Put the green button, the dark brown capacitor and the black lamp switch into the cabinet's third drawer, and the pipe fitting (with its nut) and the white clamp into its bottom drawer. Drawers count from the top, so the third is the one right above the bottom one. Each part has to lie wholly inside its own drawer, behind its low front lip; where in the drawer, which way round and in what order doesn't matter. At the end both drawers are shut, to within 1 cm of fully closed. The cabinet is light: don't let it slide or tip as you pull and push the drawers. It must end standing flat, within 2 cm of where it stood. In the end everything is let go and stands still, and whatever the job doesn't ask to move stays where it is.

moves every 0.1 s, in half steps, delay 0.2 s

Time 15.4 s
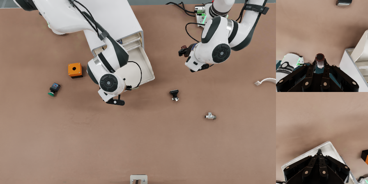C571 R471743342503595531401499512000e398630406 L559717386486581556403501475030e613595438

L504502502
L504504504
L502504504
L502502502
hold
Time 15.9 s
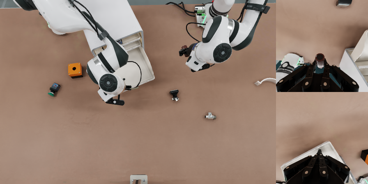C571 R470743342503595531401499512000e398630406 L559716386486581556403500475030e613595438

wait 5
R502492502 L470502494498498500490
R502482502 L441502487
R500482502 L439504486498496500490
R498466502 L421506481
R494452506 L406510473500494496490
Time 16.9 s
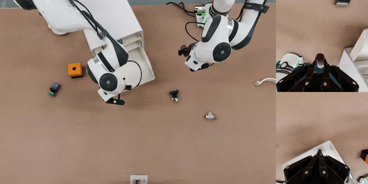C571 R471742342503595531401499512000e398630406 L558716387485581556403499475030e613595439

R492440508 L394512468502494496490
R467442510502502500540 L384516467504494496490
R445450511502504500540 L380518465504492496490
R425458512502504500540 L380520465504492498490
R411468515502504500540 L380520465504492498490
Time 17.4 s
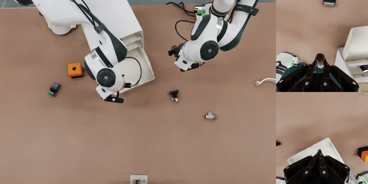C571 R470733341504596529401500512007e396625408 L543715385484583554404499473030e610597435

R405476514500504500540 L380518465504492498490
R405482514500504498535 L380518465504492498490
R405484512498504496523 L380518465504492498490
R404486510498504496510 L380518465504492498490
R404486508496506496500 L380520467504492496490
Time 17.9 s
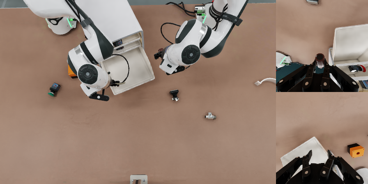C571 R453728342503596529401498515069e388615413 L525715381482582554405498470030e604602426

R406486506496506496500 L380520467504492496490
R406486506496506494500 L382522467502494496490
R408488505496506494500 L384524465502494496490
R408490505498506494500 L386524465502494494490
R410492505498506494500 L388526465502494492490
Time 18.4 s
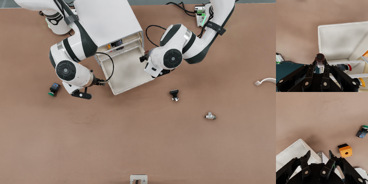C571 R434726343502596527402497519074e380607419 L505714377479582554406497467030e597609419

R412494503496506494500 L390526466502496492490
R414496503496506492500 L400534470502496492490
R414498503496506492500 L410544471504496492490
R414498501496506492500 L418550471504496492490
R414502499496506494500 L442562475503498490490
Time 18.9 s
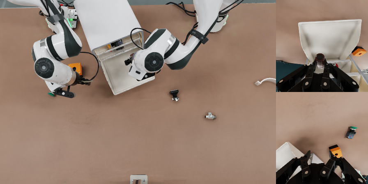C571 R415726344502597526402497522074e374602424 L487715373476582553407496464030e588619412

R414504499496506494500 L463572480501498490490
R414504499494506494500 L481578485501498490490
R414506497494506494500 L491574488499498490490
R412506497494506494500 L493570488498498492490
R412506495494504494500 L491566486496498492490
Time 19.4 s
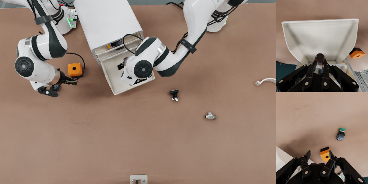C571 R397728345503597524403497525074e369599428 L479722372476580554407497463030e582629408

R412510495494504496500 L491566488496500492490
R411514493494504496500 L491568490496500492490
R417516493494504496500 L491566490496500494490
R439510492494502496500 L491558488496500494490
R451512491 L491554488496502494490
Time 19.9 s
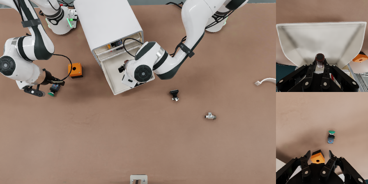C571 R381731346505597522404498529074e365598430 L479728371477580555407499462030e581632406

R461512488 L493552488496502494490
R463512488 L491550488496502496490
R465512486 L491548488496502496490
R469512486 L491546490496502496490
R473512484 L491544490496502494490
